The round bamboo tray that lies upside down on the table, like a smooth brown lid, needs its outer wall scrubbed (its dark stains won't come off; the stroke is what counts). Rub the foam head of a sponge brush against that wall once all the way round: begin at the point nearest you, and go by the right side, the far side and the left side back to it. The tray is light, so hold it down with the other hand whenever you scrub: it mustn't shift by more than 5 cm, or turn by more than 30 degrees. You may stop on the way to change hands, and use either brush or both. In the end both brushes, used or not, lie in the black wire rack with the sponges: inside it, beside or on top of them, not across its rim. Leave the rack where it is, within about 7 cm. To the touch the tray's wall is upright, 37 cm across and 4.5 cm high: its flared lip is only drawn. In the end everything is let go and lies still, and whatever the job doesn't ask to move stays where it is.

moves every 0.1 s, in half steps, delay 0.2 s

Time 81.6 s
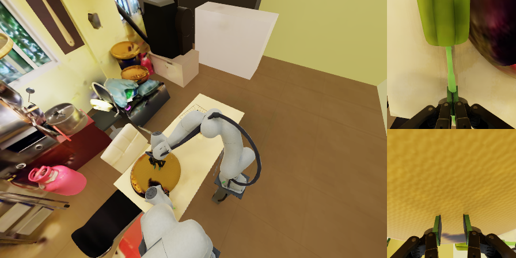C556 R423785343487590459597502474038e526656366 L450793277507600493531504595003e484634227

R560570501503496494500 L545472610512460505498
R560570501503496494500 L548474617512458505498
R560570501503496494500 L549474626512454505498
R560570501503496494500 L540474622512458505498
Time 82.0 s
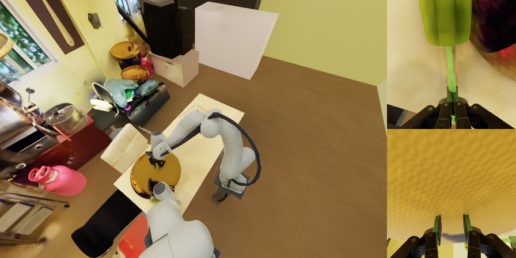C556 R423785343487590459597502474038e526656366 L459793283507600494514505599003e487634229

R560570501503496494500 L545476632514456504498
R560570501503496494500 L549478642513454502498
R560570501503496494500 L544480638513460502498
R560570501503496494500 L547484648516460500498
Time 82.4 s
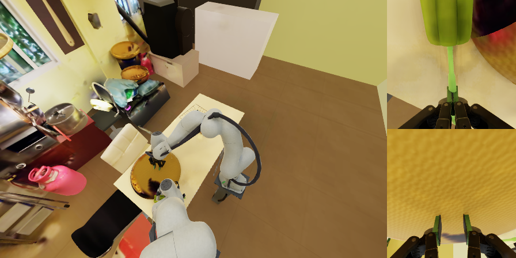C556 R423785343487590459597502474038e526656366 L466792289505600495495505600003e489634230

R560570501503496494500 L551488655518456499498
R560570501503496494500 L538492636517466498498
R560570501503496494500 L534494628514472497498
R560570501503496494500 L534494637516468496498
